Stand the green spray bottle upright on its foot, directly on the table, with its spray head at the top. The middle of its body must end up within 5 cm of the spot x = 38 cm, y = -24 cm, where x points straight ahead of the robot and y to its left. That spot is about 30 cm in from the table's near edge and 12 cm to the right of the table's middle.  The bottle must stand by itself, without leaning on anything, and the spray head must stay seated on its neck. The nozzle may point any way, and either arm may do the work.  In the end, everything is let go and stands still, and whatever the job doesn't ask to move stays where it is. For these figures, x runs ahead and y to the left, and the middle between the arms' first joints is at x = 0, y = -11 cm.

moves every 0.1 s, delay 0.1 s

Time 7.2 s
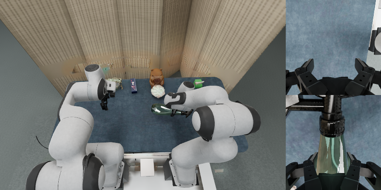C556 R552761385493599489456487411055e567621305 L437716377502600497502497400085e441628261

R482468509488506477490
R485475509489505482490
R487481508490505484490
R487479507490504483490
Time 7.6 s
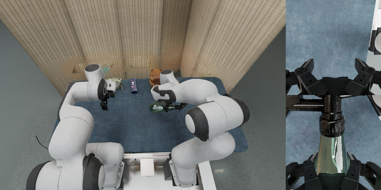C556 R544751387519594472446487417055e561622311 L437716377502600497502497400085e441628261

R487479507490504482490
R489482507490505482490
R491486507490505483490
R491486506491504483490
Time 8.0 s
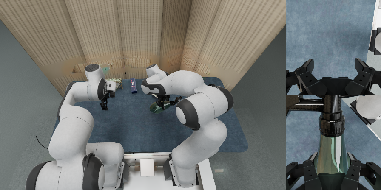C556 R539745388539581457438488423055e554626324 L437716377502600497502497400085e441628261

R492487506491504482490
R493488506491504482490
R496492506490504483490
R497494506490504483490
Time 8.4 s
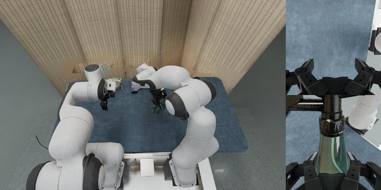C556 R536742389554563444432493427055e545634338 L437716377502600497502497400085e441628261

R498495504491505482490
R498496504491504482490
R500496504495502490490
R501495505500501497490
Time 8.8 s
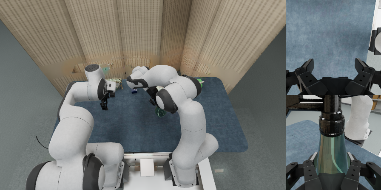C556 R535743389562542433427498431055e539643348 L437716377502600497502497400085e441628261

R503493504
R503493501
R502498501
R501498501
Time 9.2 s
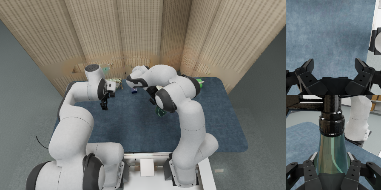C556 R535741389561543434427499432055e538644349 L437716377502600497502497400085e441628261

R501497502
R501497502
R501497502
R501497502
R501497502
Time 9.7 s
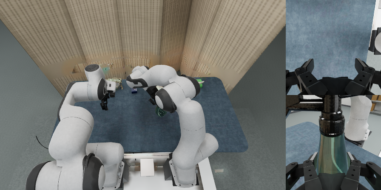C556 R535741390561544434427499432055e538644349 L437716377502600497502497400085e441628261

R501498501
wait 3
R501504500
R501507500
R501508501
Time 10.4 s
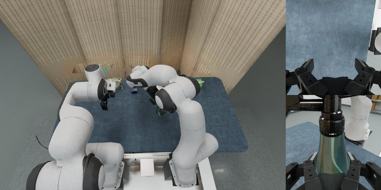C556 R535742390561544434427500432055e538644349 L437716377502600497502497400085e441628261

R500508501
R500507501
R500508500
R500506500
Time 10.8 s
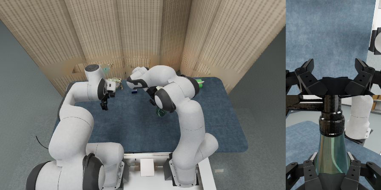C556 R535745390561543434427500432055e537645350 L437716377502600497502497400085e441628261

R500504500
R500503501
R500503501
R500503500
